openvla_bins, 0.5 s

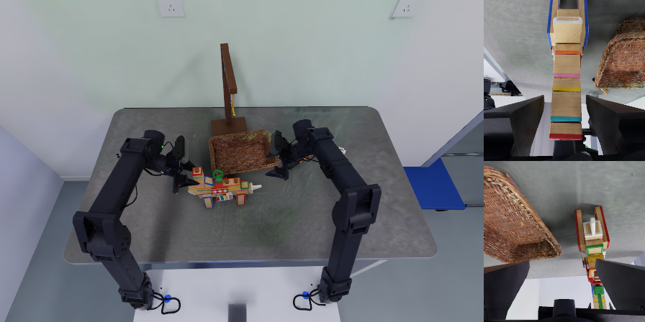R 98 16 936, -69 36 62, -10 81 -58, 78. L -156 54 866, 73 34 60, -9 -81 57, 45. Camera 955, 1 -56 -83

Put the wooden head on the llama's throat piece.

147 108 153 138 160 151 172 107 118 110 128 128 128 135
